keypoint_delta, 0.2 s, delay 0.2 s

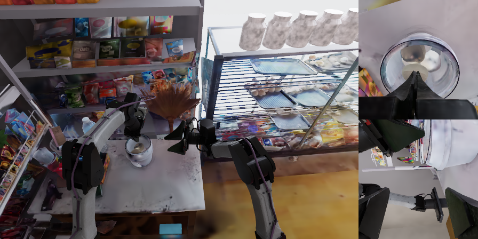R -58 684 516, -98 9 16, 9 100 0, 86. L -214 700 554, 8 94 33, 97 0 -23, 0. Camera 825, -1 71 70, 100 1 0

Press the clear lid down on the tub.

R499504501500499502502508497 L500520503497505487497505487
